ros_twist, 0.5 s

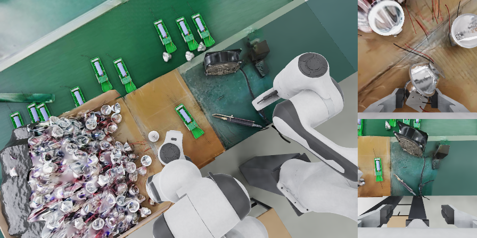R 325 -205 296, -3 0 -100, -1 -100 0, 78. L 340 203 20, 0 0 -100, 77 -63 0, 38. Camera 295 186 1248, 13 -7 -99, -51 -86 -1

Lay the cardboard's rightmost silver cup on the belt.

right_twist: {linear: {x: 0.000, y: 0.000, z: 0.000}, angular: {x: 0.00, y: 0.00, z: 0.00}}
right_gripper: {position: 0.078}
left_twist: {linear: {x: 0.000, y: -0.001, z: 0.000}, angular: {x: 0.00, y: 0.00, z: 0.00}}
left_gripper: {position: 0.032}
